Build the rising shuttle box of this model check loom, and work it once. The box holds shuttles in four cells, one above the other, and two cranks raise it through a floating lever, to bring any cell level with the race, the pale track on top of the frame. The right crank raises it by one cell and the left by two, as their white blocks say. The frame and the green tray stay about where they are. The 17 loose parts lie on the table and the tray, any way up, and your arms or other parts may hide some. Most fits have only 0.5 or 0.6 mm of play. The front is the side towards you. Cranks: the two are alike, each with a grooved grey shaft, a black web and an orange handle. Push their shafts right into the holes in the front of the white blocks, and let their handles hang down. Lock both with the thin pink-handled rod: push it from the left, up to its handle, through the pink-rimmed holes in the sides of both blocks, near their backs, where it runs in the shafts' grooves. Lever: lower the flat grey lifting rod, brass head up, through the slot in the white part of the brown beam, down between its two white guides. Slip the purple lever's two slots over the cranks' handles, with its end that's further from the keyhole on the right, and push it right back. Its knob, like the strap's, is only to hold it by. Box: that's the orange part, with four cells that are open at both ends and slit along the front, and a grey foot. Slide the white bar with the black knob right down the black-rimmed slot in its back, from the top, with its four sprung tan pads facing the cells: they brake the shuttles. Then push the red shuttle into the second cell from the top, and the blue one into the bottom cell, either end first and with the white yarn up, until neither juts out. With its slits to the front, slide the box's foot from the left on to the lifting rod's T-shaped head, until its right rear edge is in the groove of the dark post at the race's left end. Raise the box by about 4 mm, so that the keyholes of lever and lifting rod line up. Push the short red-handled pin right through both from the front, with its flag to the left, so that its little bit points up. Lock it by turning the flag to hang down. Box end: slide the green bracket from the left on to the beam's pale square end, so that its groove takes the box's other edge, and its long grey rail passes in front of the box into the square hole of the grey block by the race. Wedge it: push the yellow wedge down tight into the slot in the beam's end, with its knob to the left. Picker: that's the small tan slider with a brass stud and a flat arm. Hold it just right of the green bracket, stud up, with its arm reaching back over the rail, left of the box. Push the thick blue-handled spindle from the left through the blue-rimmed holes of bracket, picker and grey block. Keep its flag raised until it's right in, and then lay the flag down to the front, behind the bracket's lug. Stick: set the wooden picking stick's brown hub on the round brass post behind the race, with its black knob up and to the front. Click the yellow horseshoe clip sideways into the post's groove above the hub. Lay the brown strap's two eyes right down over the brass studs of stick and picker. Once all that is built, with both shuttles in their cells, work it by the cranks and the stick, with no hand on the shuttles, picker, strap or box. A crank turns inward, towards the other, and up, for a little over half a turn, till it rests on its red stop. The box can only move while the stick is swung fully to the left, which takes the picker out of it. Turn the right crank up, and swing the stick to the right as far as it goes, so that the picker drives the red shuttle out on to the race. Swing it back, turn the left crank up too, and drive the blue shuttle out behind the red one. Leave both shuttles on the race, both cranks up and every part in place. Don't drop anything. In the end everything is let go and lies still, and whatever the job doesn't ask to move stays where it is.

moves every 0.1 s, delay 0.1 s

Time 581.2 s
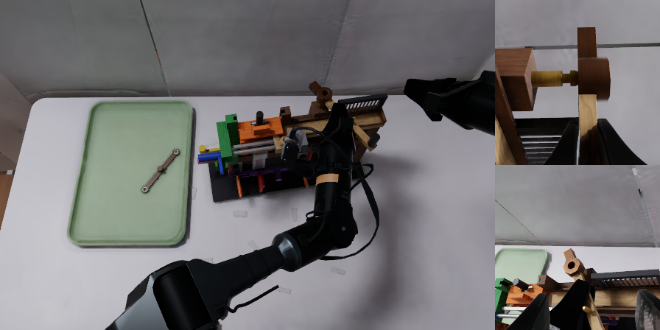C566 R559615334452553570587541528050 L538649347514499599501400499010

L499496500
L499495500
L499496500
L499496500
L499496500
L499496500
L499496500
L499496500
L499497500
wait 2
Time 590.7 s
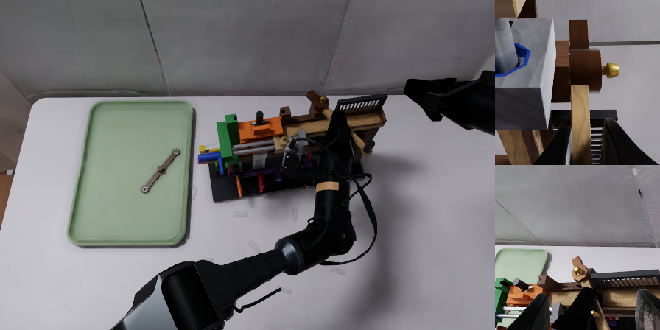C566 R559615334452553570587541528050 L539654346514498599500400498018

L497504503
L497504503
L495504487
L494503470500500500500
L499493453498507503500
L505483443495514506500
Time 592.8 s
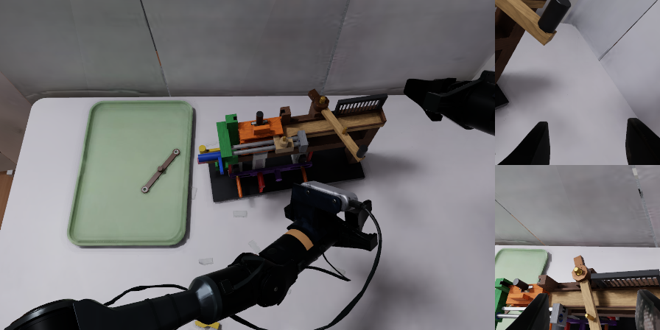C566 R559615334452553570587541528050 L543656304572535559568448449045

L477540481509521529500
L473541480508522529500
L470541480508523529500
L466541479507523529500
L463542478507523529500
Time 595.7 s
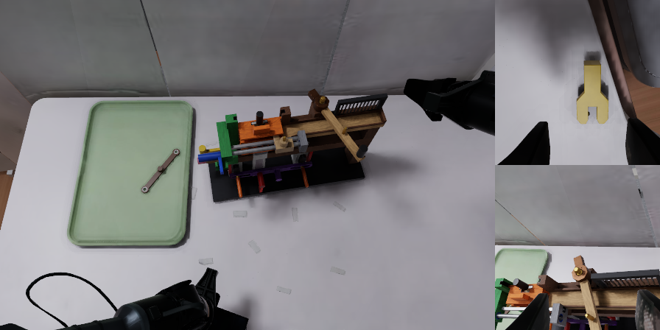C566 R559615334452553570587541528050 L477703260503600501468502405045

L493505498499499503500
L493505497499499503500
L493505498499498503500
L493505498499498503500
L493505498498498503500
L493505497498498503500
L493505498499499503500
L493505498499499503500
L493505498498499503500
L493505497498498503500
L494515497499499502500
L494526498
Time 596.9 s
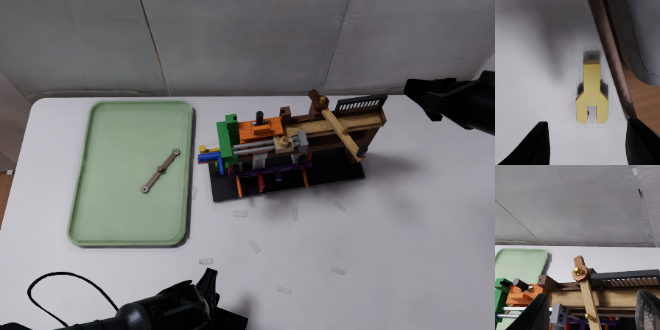C566 R559615334452553570587541528050 L477704260502600501468502405045

L494530498
L495527498
L495520499
L495515499
L494510498
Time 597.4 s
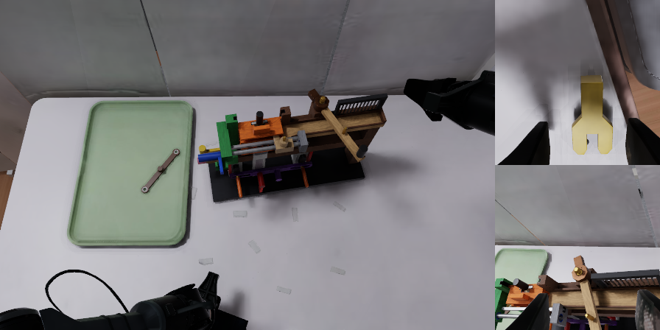C566 R559615334452553570587541528050 L477712260502600501467502406045

L493507498
L493506498
L493505498
L493505498
L493505498
L493505498
L493504498
L493504498
L493505498
L493505498499498502500
L493504498
L493504498499498502500
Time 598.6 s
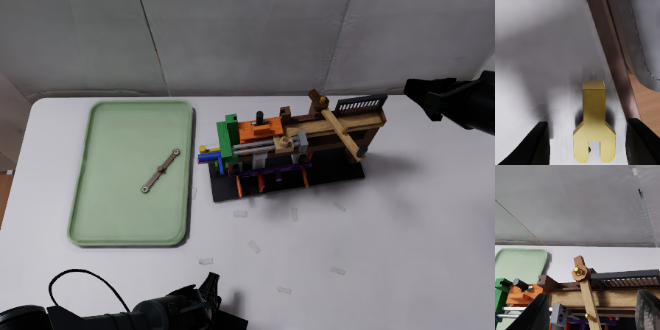C566 R559615334452553570587541528050 L477713260503600501467502406045

L489506497498498504500
L485508497498497505500
L486508497498497505500
L488507497498497504500
L494503498499498502500
L498501499500499501500
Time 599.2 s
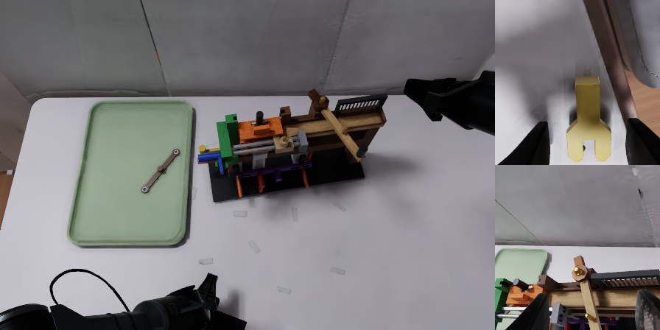C566 R559615334452553570587541528050 L476714260501600501467501406045

L498501499
L497501500
L497501500
L497501499
L497501499
L497501499
L497501499
L497501499
L497501499
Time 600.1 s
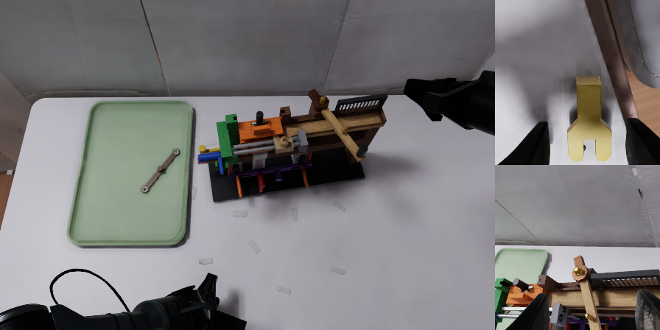C566 R559615334452553570587541528050 L476714260501600501468501405045

L498501499
L498501500
L498501500
hold
hold
L498501500
L499501500
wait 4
R487502493501493495500 L499501500499500500460
R475504487503486491500 L499501500499500500460
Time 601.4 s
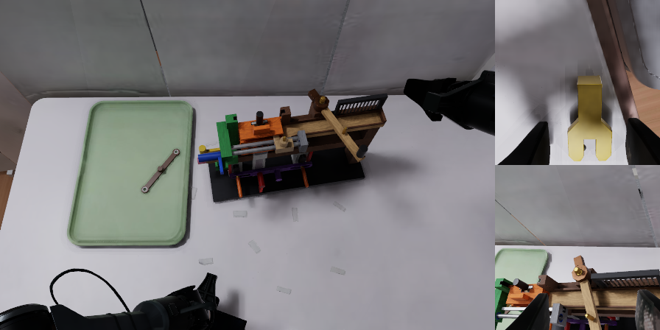C566 R559615334452553570587541528050 L476714260501600501468501405038

R463506482506479486476 L502488500500500498470
R458506479508475483476 L504475499500499496478
R456507476509472482488 L516465505504497486478
R456507474510471481500 L526461511508495477478
R457507471512470482500 L533458515511494471490
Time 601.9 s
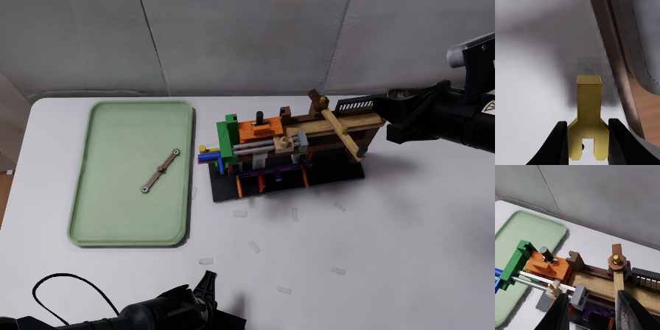C566 R543616327442556559579523557027 L478707261509599504470507405023

R458507468513470482500 L535457517513493468490
R460507465514469483500 L533454518514493468490
R461508463514469483500 L530451518514493467490
R464508461514469483500 L525447518513492467490
R466508460514469484500 L521444518514492467490
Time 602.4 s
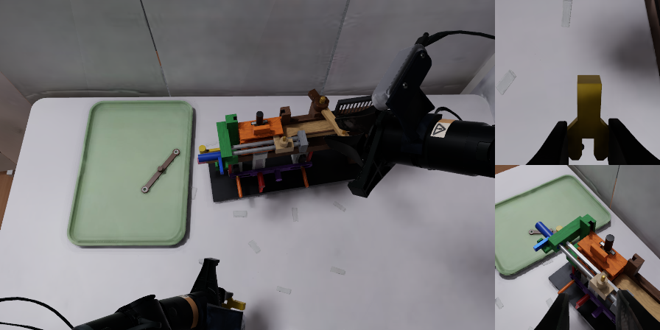C566 R525618315432560543549494587027 L490690267548584525486535407023

R469509459515469485500 L515441517513491467490
R470508459516469486500 L511438517513491467490
R473509457516468487500 L504435516514491467490
R474509457516468488500 L499433516515491468490
R477510456516468489500 L491432514516491468490
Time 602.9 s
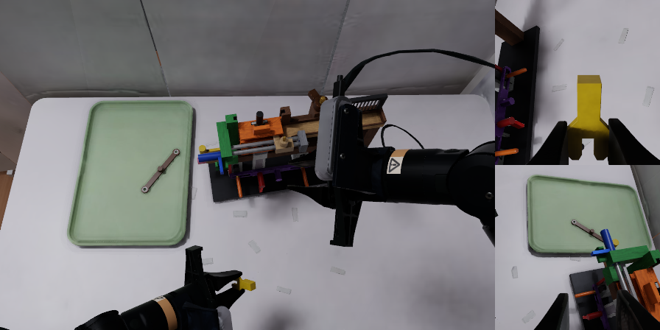C566 R511620298428564525505468595027 L495667273574551544515552416023

R478510455517469489500 L486431512516490468490
R481511457517470490500 L482437509514491471490
R483511459516472491500 L479443508513492474490
R485513466513476493500 L485463505508495483490
R486515471511480494500 L492479503504497490490
